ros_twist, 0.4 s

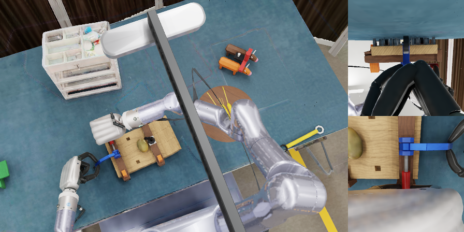R 406 132 65, 0 0 -100, -8 100 0, 12, tips -11 99 107, -31 108 138, -31 74 86, -43 74 67, -58 71 57. L 334 194 45, 10 -96 -24, 100 9 3, 8, tips 16 99 108, 43 104 137, 34 77 77, 47 83 63, 62 81 51. Camera -24 59 1262, 33 -12 -94, -35 -94 0

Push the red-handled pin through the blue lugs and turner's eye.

right_twist: {linear: {x: -0.012, y: 0.002, z: 0.001}, angular: {x: 0.00, y: 0.00, z: 0.00}}
right_gripper: {position: 0.000}
right_thumb: {thumb_x: 0.000, thumb_y: 0.000, thumb_z: 0.000}
right_index: {index_x: 0.000, index_y: 0.000, index_z: 0.000}
right_middle: {middle_x: 0.000, middle_y: 0.000, middle_z: 0.000}
right_ring: {ring_x: 0.000, ring_y: 0.000, ring_z: 0.000}
right_little: {little_x: 0.000, little_y: 0.000, little_z: 0.000}
left_twist: {linear: {x: 0.000, y: 0.000, z: 0.000}, angular: {x: 0.00, y: 0.00, z: 0.00}}
left_gripper: {position: 0.000}
left_thumb: {thumb_x: 0.000, thumb_y: 0.000, thumb_z: 0.000}
left_index: {index_x: 0.000, index_y: 0.000, index_z: 0.000}
left_middle: {middle_x: 0.000, middle_y: 0.000, middle_z: 0.000}
left_ring: {ring_x: 0.000, ring_y: 0.000, ring_z: 0.000}
left_little: {little_x: 0.000, little_y: 0.000, little_z: 0.000}
